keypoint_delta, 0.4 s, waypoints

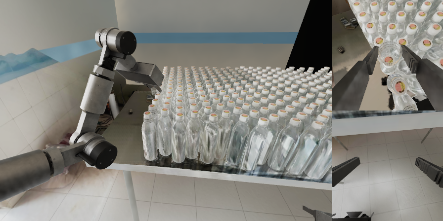R 498 539 275, 19 68 71, 97 0 -26, 92. L -49 258 642, 36 71 60, 86 0 -52, 37. Base. Head 14 30. Camera 535, -1 50 87, 100 1 0

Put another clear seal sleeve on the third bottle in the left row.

R501500500499500499500500500 L499508499498498503506498499 E499499
